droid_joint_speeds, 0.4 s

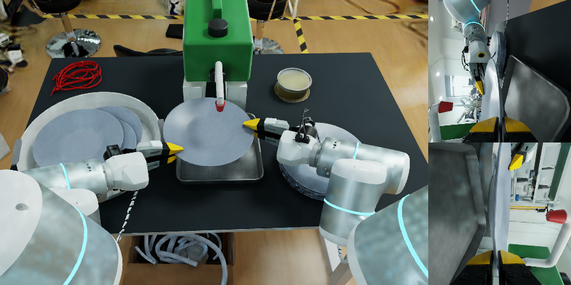R joints -62 87 -49 123 -11 80 -130, 716 -77 104, 43 89 -17, 5 17 98, 4. L joints 68 94 55 132 24 84 123, 626 109 110, 43 -86 -28, -18 23 -96, 3. Camera 57 38 845, 63 -2 -78, -2 -100 1

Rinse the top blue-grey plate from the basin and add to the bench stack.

[-0.04, 0.04, 0.02, -0.01, 0.01, -0.06, -0.01, 1.00, -0.04, -0.05, 0.03, 0.01, 0.02, 0.08, -0.01, 1.00]
